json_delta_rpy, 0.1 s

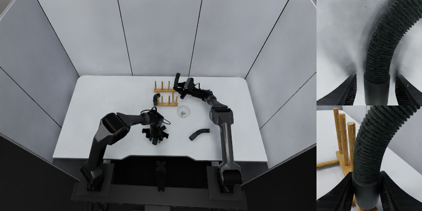R 585 -92 55, 43 89 -17, 90 -42 6, 28. L 231 33 17, -11 3 -99, -21 -98 0, 46. Camera -196 -11 1059, 53 3 -85, 2 -100 -2

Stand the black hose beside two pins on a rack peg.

{"right": {"grip": 0.20}}
